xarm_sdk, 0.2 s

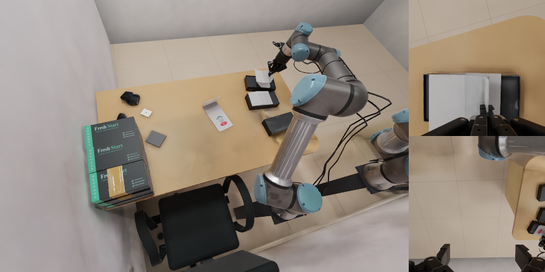R 262 -358 578, 49 0 -87, 0 100 0, 88. L 739 106 114, 2 11 -99, -21 -97 -11, 3. Camera 30 834 949, 39 -22 -89, -25 -96 12
right.set_servo_cartesian([261.7, -358.4, 578.3, 180.0, 29.2, 179.7])
right.set_gripper_position(849)
left.set_servo_cartesian([738.8, 105.9, 114.0, -173.5, 0.2, -12.0])
left.set_gripper_position(25)

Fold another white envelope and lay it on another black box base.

right.set_gripper_position(850)
left.set_servo_cartesian([742.6, 120.8, 102.2, -176.5, -0.2, -11.7])
left.set_gripper_position(1)
